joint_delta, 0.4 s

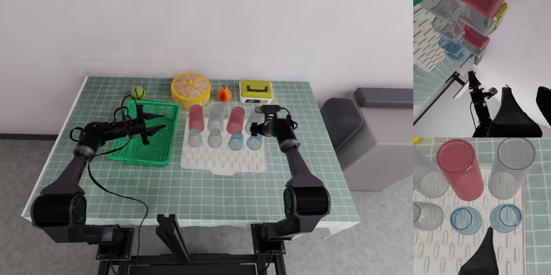R joints 0 88 -70 4 45 2, 395 -300 175, 55 0 -83, -1 -100 -1, 76. L joints 2 82 -61 -78 57 -28, 360 115 282, 48 -83 -29, 63 9 77, 33. Camera -147 -25 926, 56 -4 -83, -3 -100 3

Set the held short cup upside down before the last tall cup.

done
